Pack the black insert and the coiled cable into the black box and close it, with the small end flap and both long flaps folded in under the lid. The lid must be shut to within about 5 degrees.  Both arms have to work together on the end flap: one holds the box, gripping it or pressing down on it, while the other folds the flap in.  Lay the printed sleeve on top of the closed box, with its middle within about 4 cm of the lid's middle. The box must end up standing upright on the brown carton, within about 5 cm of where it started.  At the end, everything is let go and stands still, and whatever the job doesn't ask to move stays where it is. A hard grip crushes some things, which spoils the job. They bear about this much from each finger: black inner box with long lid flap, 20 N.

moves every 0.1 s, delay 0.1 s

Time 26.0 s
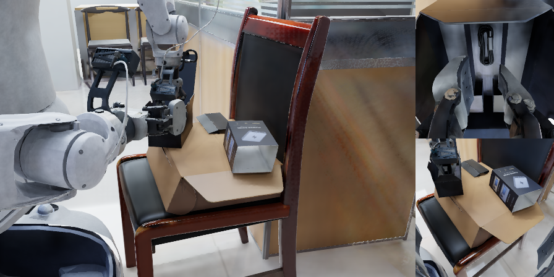C522 R476554421536503593593500464127e386535322 L472591512499600492401500517026e441459536

L513458508499495499515e474480517
L525465516497490498515e477490515
L533480520497487497533
L535490520497487497526
L531496521497488498515
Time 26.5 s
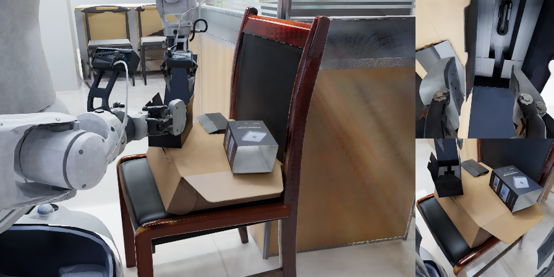C522 R476554421536503593593500464127e386535322 L482575518503599488400503503057e433451541

L518499514499493499500
L518503513499494500520
L524506515497492500520
L529506521497490499512
L519505515498493500500
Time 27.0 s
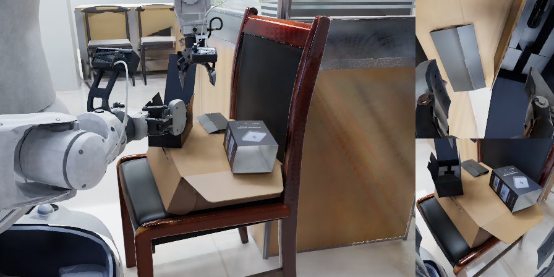C522 R476554421536503593593500464127e386535322 L494575526506598483401504487084e436455540

L515507512498496501512
L514508509498496501512
L514508511499496501507
L510507508499497501500
L509506507
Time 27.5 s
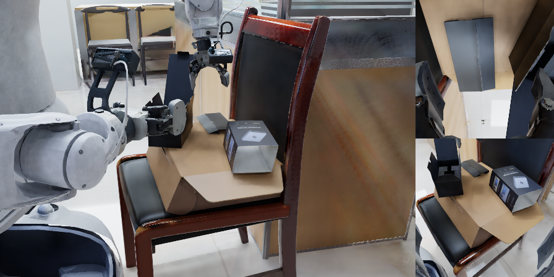C522 R476554421536503593593500464127e386535322 L502578531507598480402503479097e441461537

L506505505499499500500
L506504504499498500500
L505504505
L505503503499499501500
L505503503e508505491
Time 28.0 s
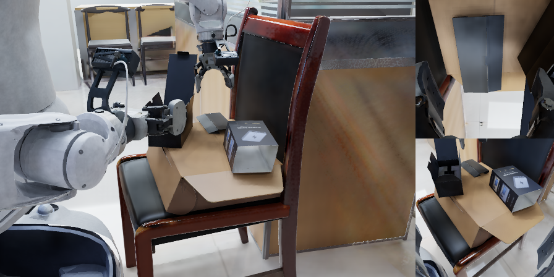C522 R476554421536503593593500464127e386535322 L506581533507597478403502476097e444465535

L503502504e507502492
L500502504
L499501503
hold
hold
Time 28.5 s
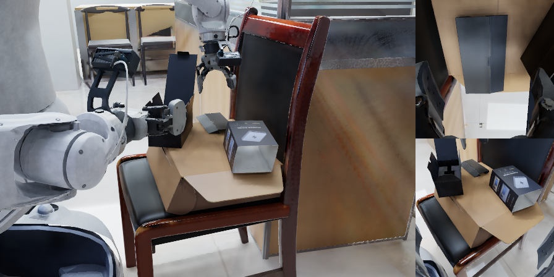C522 R476554421536503593593500464127e386535322 L507581534507597478403501476097e446467532

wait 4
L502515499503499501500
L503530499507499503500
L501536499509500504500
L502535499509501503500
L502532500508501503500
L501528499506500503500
